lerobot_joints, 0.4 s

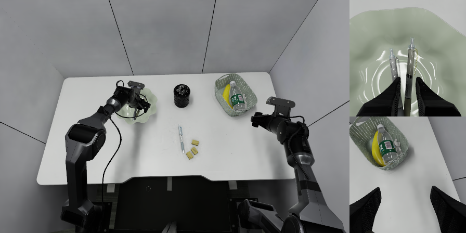R joints -12 74 -51 -2 37 3, 319 -381 221, 55 -13 -82, -24 -97 -1, 73. L joints -15 132 -99 2 42 -2, 499 154 35, 29 -8 -95, -28 -96 0, 20. Camera 17 -36 899, 43 1 -90, -2 -100 -2
{"right_j1.pos": -11.9, "right_j2.pos": 73.6, "right_j3.pos": -51.3, "right_j4.pos": -2.4, "right_j5.pos": 37.4, "right_j6.pos": 2.5, "right_grip.pos": 73, "left_j1.pos": -15.2, "left_j2.pos": 132.2, "left_j3.pos": -99.3, "left_j4.pos": 1.9, "left_j5.pos": 42.4, "left_j6.pos": -1.5, "left_grip.pos": 20}

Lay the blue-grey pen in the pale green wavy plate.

{"right_j1.pos": -11.9, "right_j2.pos": 73.6, "right_j3.pos": -51.3, "right_j4.pos": -2.4, "right_j5.pos": 37.4, "right_j6.pos": 2.5, "right_grip.pos": 73, "left_j1.pos": -21.8, "left_j2.pos": 124.7, "left_j3.pos": -99.2, "left_j4.pos": 5.7, "left_j5.pos": 51.5, "left_j6.pos": -15.1, "left_grip.pos": 33}
